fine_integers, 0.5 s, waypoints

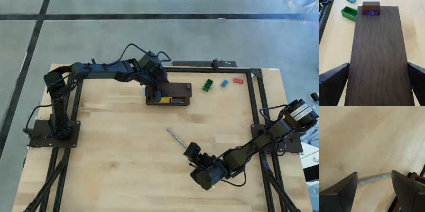R -101 -104 66, 38 61 -70, 36 60 72, 43. L 194 -2 112, 1 -71 -71, -100 0 -1, 70. Camera -311 15 1023, 42 1 -91, 2 -100 0
-10108,-10402,6615,7351,26083,10975,4328,19420,-213,11208,17625,-17655,7381,6992

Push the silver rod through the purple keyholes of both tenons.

-14653,-15794,6631,-4018,25764,6083,4446,19420,-213,11208,17625,-17656,7380,5620
